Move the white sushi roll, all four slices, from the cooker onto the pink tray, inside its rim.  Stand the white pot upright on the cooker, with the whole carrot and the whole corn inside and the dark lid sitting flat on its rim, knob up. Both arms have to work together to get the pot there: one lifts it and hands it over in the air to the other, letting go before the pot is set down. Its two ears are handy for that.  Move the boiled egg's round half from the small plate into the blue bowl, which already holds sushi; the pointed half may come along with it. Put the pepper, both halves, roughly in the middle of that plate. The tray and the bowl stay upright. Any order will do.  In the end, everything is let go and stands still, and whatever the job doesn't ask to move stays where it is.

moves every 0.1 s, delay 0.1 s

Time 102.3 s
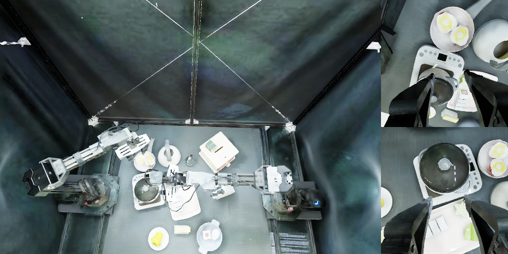C564 R471762303439579504505500600041 L443761338500600499582501557040

R507507498
R505507499
R503507498
R502507499
R502507498
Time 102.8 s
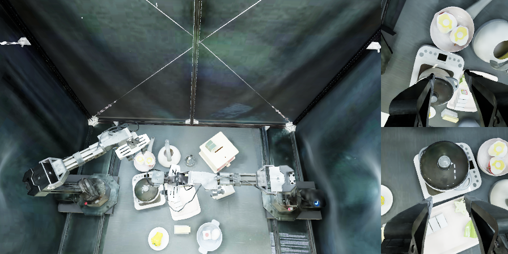C564 R472762303439579504505500600041 L443761338500600499582501557040

R502507499
R503508499
R502507499
R502508498
R502507499
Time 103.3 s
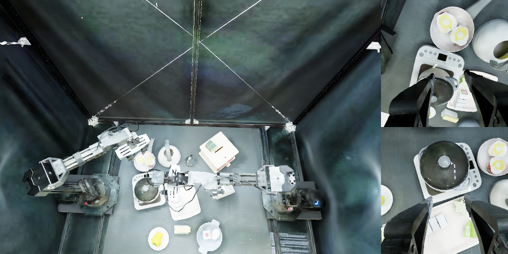C564 R472762303439579504505500600041 L443761338500600499582501557040

R502507499
R503508499
R502507499
R502507499
R502507498
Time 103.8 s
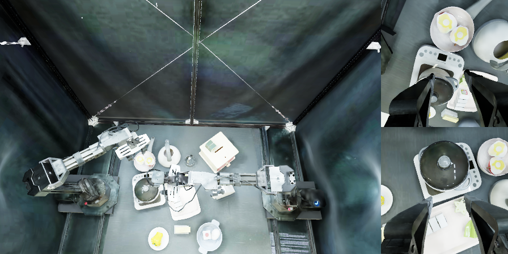C564 R472762303439579504505500600041 L443761338500600499582501557040

R502507499
R502508499
R503508499
R502508498
R502507498
R502507499
R502507498
R502507499
R502507499
R502508499
R502507498
R502507499
R502507499
R502507499
R502507498
R502507498
R502506498
R502506499
R501506498
R502506499
done
